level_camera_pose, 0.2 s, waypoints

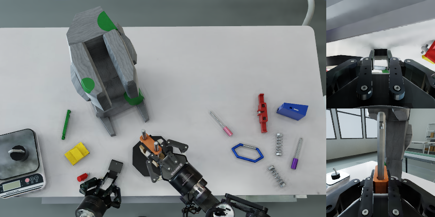R -38 960 181, -71 0 70, 70 -1 71, 24. L -165 1165 104, 29 65 71, -93 0 37, 26. Camera 1183, 0 96 28, 100 0 0
R490740295429500570570499571024 L459791276529565571407500537026

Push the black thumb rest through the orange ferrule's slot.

R490749295429501570570500571000 L459791276529565571407500537000
